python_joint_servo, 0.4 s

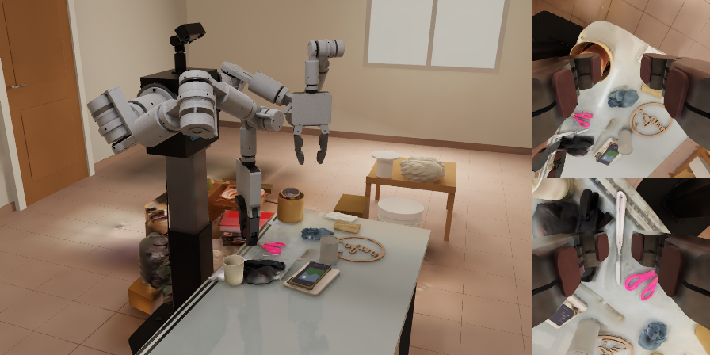R joints -150 -73 -34 105 -65 62 -147, 342 -204 80, -1 0 -100, -61 79 1, 41. L joints -155 -90 125 -89 130 -137 9, 438 244 244, 1 0 -100, 94 35 1, 66. Camera 939 -1681 895, -32 88 -34, 94 34 0
right.servo_j([-2.615, -1.273, -0.596, 1.832, -1.132, 1.083, -2.573])
right.gripper.move(0.041)
left.servo_j([-2.711, -1.570, 2.190, -1.559, 2.270, -2.397, 0.162])
left.gripper.move(0.066)

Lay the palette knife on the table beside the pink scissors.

left.servo_j([-2.714, -1.518, 2.167, -1.571, 2.255, -2.404, 0.210])
